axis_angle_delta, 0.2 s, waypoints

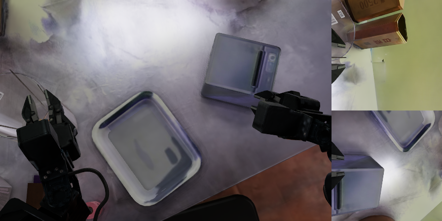R 324 -211 192, 53 31 -79, 81 -47 36, 18. L 414 201 294, 92 12 -37, 9 -99 -9, 24. Camera 206 25 1006, 19 -5 -98, -26 -97 0

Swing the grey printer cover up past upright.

right position: 1.4 1.5 -6.0; rotation: -0.06 0.95 -0.32 0.7; gripper: 1.8
left position: -0.1 0.0 0.1; rotation: -0.82 0.31 -0.47 0.3; gripper: 2.4
